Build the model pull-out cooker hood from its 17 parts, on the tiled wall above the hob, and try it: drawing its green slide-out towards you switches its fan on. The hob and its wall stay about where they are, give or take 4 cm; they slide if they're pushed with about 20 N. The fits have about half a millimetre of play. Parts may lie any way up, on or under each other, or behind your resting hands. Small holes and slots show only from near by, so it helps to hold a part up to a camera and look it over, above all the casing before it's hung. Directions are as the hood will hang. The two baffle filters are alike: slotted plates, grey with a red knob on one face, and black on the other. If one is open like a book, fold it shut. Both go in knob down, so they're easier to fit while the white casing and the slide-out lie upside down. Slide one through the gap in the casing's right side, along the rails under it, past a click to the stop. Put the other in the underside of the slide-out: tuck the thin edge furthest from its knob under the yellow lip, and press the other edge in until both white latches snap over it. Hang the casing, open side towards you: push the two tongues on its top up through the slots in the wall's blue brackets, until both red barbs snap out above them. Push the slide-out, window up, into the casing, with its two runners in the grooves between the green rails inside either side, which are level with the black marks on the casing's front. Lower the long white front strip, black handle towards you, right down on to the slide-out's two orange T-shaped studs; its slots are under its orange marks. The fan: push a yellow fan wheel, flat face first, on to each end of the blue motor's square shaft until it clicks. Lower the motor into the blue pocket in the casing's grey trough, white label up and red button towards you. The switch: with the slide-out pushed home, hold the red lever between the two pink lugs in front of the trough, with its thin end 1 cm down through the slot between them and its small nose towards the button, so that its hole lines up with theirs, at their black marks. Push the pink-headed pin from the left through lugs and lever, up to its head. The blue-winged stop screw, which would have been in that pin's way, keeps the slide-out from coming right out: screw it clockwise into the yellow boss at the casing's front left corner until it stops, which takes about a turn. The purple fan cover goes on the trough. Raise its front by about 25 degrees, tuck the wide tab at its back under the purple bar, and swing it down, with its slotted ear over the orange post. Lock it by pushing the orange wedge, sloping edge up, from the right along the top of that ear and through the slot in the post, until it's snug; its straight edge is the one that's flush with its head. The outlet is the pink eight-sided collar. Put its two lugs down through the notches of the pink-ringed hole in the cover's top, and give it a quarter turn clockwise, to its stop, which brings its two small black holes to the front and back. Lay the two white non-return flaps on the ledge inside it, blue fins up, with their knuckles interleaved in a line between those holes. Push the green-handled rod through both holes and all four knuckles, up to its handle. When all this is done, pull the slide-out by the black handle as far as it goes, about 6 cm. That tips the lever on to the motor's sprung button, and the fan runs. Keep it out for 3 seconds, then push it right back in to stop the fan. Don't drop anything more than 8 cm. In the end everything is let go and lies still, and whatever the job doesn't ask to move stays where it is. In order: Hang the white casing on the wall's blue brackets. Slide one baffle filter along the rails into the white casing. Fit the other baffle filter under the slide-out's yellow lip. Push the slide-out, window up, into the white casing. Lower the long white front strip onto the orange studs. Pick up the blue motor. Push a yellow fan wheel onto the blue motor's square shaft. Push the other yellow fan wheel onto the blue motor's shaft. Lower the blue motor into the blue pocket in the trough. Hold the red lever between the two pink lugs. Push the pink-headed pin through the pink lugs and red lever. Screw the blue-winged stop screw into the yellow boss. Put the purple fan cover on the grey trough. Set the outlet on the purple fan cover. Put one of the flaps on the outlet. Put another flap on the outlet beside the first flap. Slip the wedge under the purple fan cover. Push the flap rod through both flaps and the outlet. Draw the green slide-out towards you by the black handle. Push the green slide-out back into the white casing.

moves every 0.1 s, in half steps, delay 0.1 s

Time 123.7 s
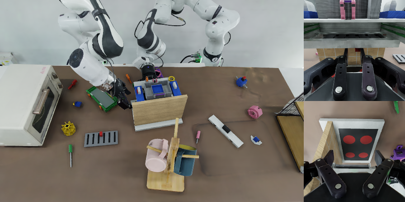C554 R478691387549587510480501598081e408586483 L506690399518502402402500482035e543647559

L496504510498498500517
L498506508
L500504506
L502504498
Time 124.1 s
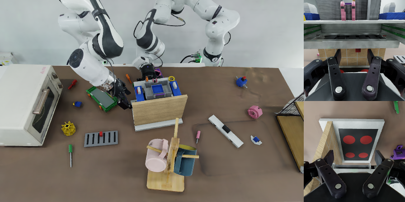C554 R478691387549587510480500598081e408586483 L506690400519500402402501481058e543648559

L502504492
L504504486
L506504480
L507506476
L507506472
L503506470
L499506468
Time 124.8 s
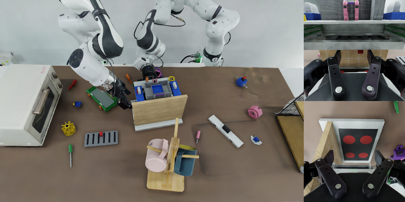C554 R478691387549587510480500598081e408586483 L508690398521500402402501479058e542648558

L495504474
L493504478
L490502484
L490502486
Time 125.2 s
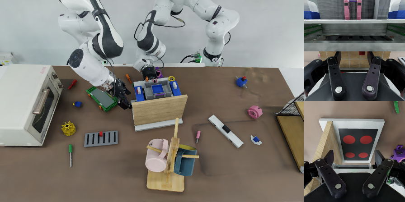C554 R479691387549587510480500598081e408586483 L509690396522501402402501478058e541648557

L490502488
L490502488
L492500488
L494498488
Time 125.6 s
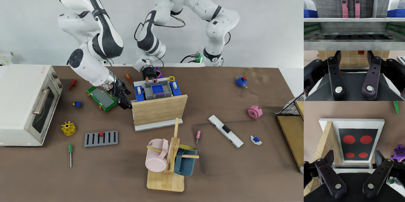C554 R479691387549587510480500598081e408586483 L508691395520502402402500480058e541648556

L496496492
L496496496
L498496500
hold
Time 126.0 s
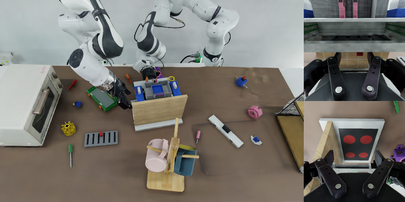C554 R479691387549587510480500598081e408586483 L507691394520501402402501480058e540649555

hold
hold
L500500504
L500500504
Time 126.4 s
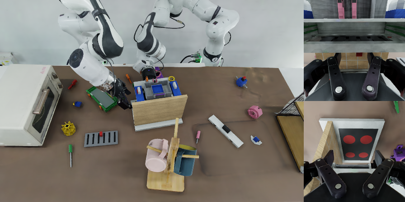C554 R479691387549587510480500598081e408586483 L507691394519500402402500481058e540651556

L500500504
L502500504
L502500504
L506500506502498500464
L508500506502498500464
L512500508502498502466
L516500508502498502483
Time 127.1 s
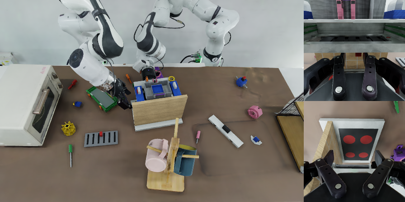C554 R479691387549587510480500598081e408586483 L507690394519500402402500481031e540651556

L520500508
L524502509
L526502509
L526502509
